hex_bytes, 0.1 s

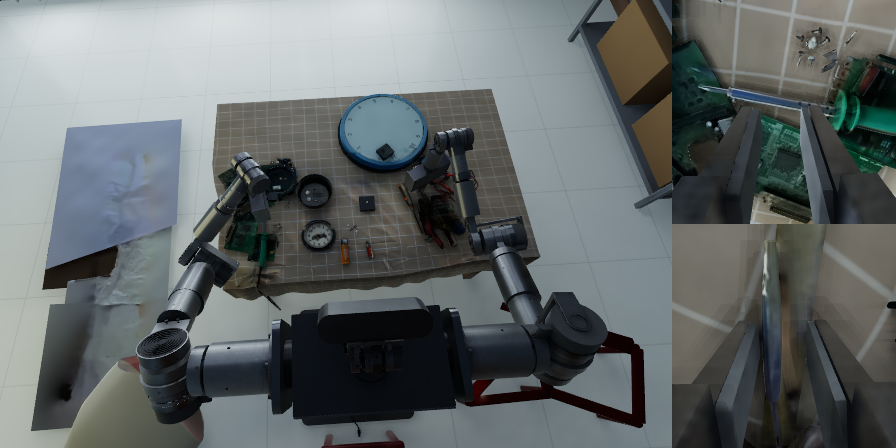R 296 1200 617, 1 100 1, 87 -1 50, 18. L -258 1098 488, 0 100 0, 24 0 -97, 15. Camera 1213, -2 93 37, 100 2 0

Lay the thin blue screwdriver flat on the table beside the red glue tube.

7FD80F809800800800CCC800800800800800800D3A
